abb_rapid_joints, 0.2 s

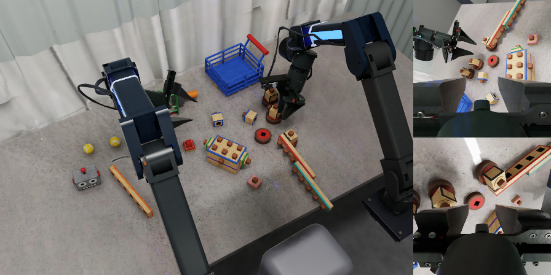R joints -6 140 102 -68 -24 -72, 392 -231 94, -22 44 -87, -83 38 41, 46. L joints -7 142 127 -82 58 -23, 433 52 236, -21 -82 -53, -46 56 -69, 45. Camera -169 354 1037, 51 -29 -81, -51 -86 -1
T_ROB_R: MoveAbsJ [-6.4,140.3,102.3,-67.9,-23.9,-71.7], vmax, fine, tool0;
T_ROB_R: g_MoveTo 45.7;
T_ROB_L: MoveAbsJ [-6.6,142.4,127.0,-82.5,57.5,-23.3], vmax, fine, tool0;
T_ROB_L: g_MoveTo 45.5;

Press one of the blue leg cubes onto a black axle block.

T_ROB_R: MoveAbsJ [-3.0,140.5,105.6,-66.7,-18.0,-59.0], vmax, fine, tool0;
T_ROB_R: g_MoveTo 46.0;
T_ROB_L: g_MoveTo 46.5;
